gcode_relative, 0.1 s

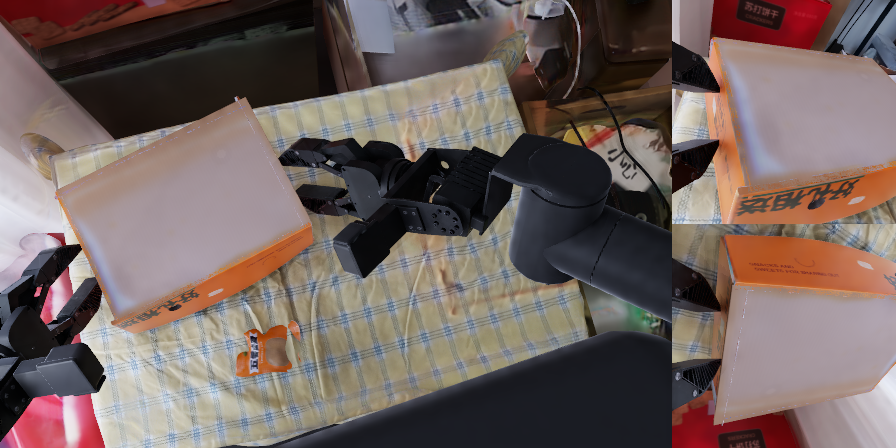R 394 25 51, 39 67 -63, 75 17 64, 45. L 337 295 51, 64 -40 -65, -75 -16 -64, 45. Camera 154 28 935, 18 -4 -98, -23 -97 0

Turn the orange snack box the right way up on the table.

T1 G91 G1 X-0.8 Y-3.8 Z17.1 A0.0 B0.9 C-0.1 S44.2
T2 G91 G1 X0.1 Y-4.1 Z16.6 A-0.5 B0.6 C-0.6 S44.2
